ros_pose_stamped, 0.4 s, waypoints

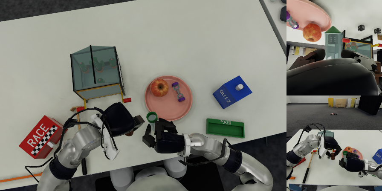R 268 -46 132, 83 19 -53, -27 96 -7, 33, tips -20 63 131, -21 101 125, -47 35 52. L 261 45 178, -14 -11 -98, 22 -97 7, 18, tips 20 73 130, 16 94 129, 49 36 55. Camera 181 6 755, 30 -5 -95, -18 -98 0
right_pose: {position: {x: 0.2678, y: -0.0456, z: 0.1322}, orientation: {x: -0.136, y: 0.863, z: 0.036, w: 0.486}}
right_gripper: {position: 0.0330}
right_thumb: {thumb_x: -0.0198, thumb_y: 0.0629, thumb_z: 0.1310}
right_index: {index_x: -0.0206, index_y: 0.1014, index_z: 0.1247}
right_middle: {middle_x: -0.0474, middle_y: 0.0348, middle_z: 0.0522}
left_pose: {position: {x: 0.2611, y: 0.0447, z: 0.1781}, orientation: {x: 0.990, y: 0.109, z: -0.078, w: 0.045}}
left_gripper: {position: 0.0184}
left_thumb: {thumb_x: 0.0200, thumb_y: 0.0728, thumb_z: 0.1298}
left_index: {index_x: 0.0161, index_y: 0.0939, index_z: 0.1286}
left_middle: {middle_x: 0.0491, middle_y: 0.0362, middle_z: 0.0553}

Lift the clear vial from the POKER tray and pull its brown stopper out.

right_pose: {position: {x: 0.2678, y: -0.0456, z: 0.1321}, orientation: {x: -0.136, y: 0.863, z: 0.036, w: 0.485}}
right_gripper: {position: 0.0000}
right_thumb: {thumb_x: -0.0198, thumb_y: 0.0634, thumb_z: 0.1308}
right_index: {index_x: -0.0206, index_y: 0.1016, index_z: 0.1247}
left_pose: {position: {x: 0.2870, y: 0.0462, z: 0.0950}, orientation: {x: 0.985, y: 0.170, z: -0.016, w: 0.011}}
left_gripper: {position: 0.0000}
left_thumb: {thumb_x: 0.0200, thumb_y: 0.0728, thumb_z: 0.1299}
left_index: {index_x: 0.0162, index_y: 0.0942, index_z: 0.1287}
left_middle: {middle_x: 0.0491, middle_y: 0.0362, middle_z: 0.0552}
